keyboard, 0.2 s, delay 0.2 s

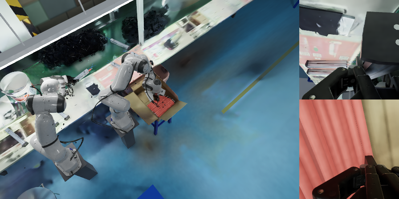R 79 1857 958, -1 100 0, -44 0 90, 0. L -652 1539 995, 45 70 56, -78 0 63, 32. Camera 1675, 1 89 46, 100 -1 0

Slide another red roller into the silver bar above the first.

R> a3 w3 L> x31
